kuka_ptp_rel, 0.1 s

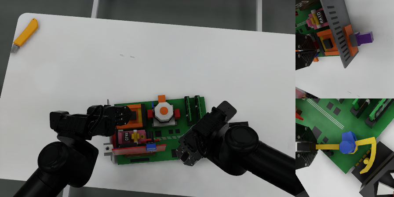R joints -40 -34 76 -98 -150 -9 -75, 307 -58 42, -19 13 -97, -64 -77 2, 16. L joints 4 33 -24 -118 139 -28 57, 410 132 109, 41 -40 -82, 91 8 41, 0. Camera 128 38 1158, 31 3 -95, 10 -99 0

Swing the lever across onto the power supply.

R: PTP_REL {A1 0.90, A2 0.75, A3 -0.93, A4 -0.32, A5 0.07, A6 -4.00, A7 0.27}
R: GRIP(0.6)
